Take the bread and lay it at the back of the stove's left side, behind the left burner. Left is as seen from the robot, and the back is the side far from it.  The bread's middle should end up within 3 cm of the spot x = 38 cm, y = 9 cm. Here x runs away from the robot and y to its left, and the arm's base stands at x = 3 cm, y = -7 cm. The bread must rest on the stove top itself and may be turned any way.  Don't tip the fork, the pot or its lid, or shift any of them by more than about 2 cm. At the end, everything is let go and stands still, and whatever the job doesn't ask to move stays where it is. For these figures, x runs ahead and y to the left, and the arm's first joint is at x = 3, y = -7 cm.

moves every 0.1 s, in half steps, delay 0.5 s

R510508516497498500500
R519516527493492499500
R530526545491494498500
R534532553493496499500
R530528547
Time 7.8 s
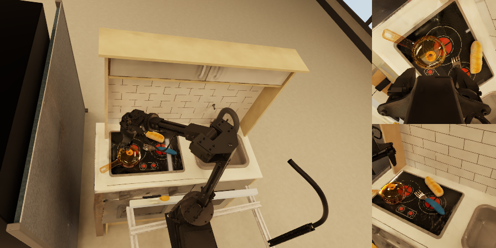C550 R499680365500598518460516410056

R529528546496498502500
R529532552494496500500
R528530548
R529534546494498500500
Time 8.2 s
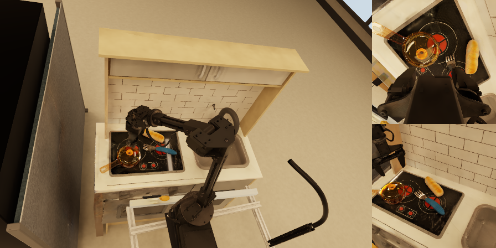C550 R503683370501599513464513408056

R526534546494494500500
R527534545494496500500
R522530535
R518526528497498500500
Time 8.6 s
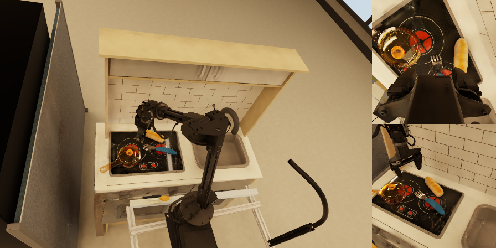C550 R509689380502600509465509407056

R513522522497496500500
R508518518497496500500
R508514512
R502508507
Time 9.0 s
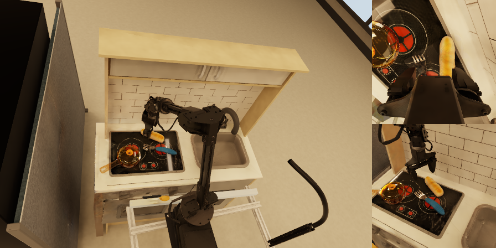C550 R515695389501600506468506406056

R502508504497496500500
R500510506496494502500
R502512507496496502500
R505514504496496499500
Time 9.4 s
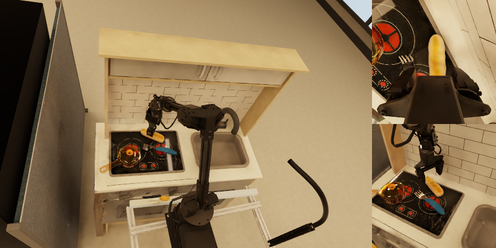C550 R517698394501600504468504405056

R502510504496496499500
R500506500
R498504496
R497502495
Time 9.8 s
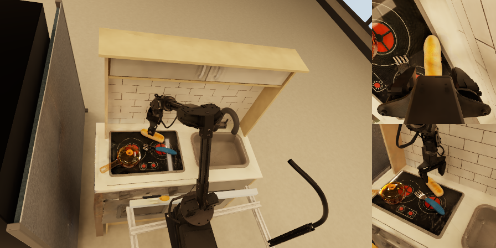C550 R518700396500600503469503405056

R497502495
R497500495
R495500496
R498500496
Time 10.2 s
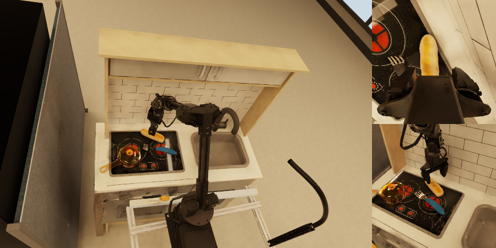C550 R519702397501600502470502405056

R498500496
hold
R498514499
R501528498
R501526498
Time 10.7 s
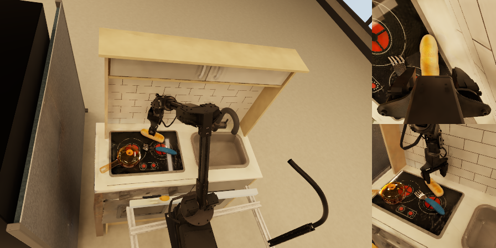C550 R519702397501600502470502405056

R500522500
R497520503
R497520503
R499520502
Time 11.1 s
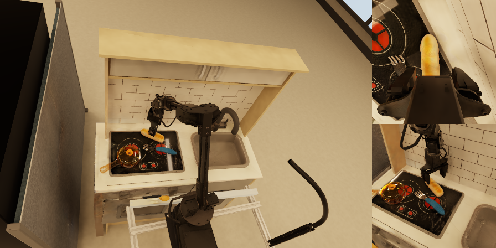C550 R519703396501600500470501404056

R499514502
R500514503
R499514504
R499516502
